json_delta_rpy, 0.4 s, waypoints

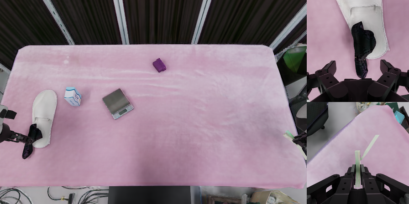R 399 -557 130, 0 0 -100, -81 59 0, 9. L 337 535 76, -1 -1 -100, -11 -99 1, 85. Camera 220 -14 861, 38 2 -93, 7 -100 0

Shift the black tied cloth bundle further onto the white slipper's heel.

{"right": {"position": {"x": -0.8, "y": 1.2, "z": -0.6}, "rotation": {"roll": 0.1, "pitch": 0.1, "yaw": -0.1}, "grip": 0.00}, "left": {"position": {"x": -9.5, "y": -3.0, "z": -12.8}, "rotation": {"roll": 0.2, "pitch": -0.1, "yaw": 0.3}, "grip": 0.62}}
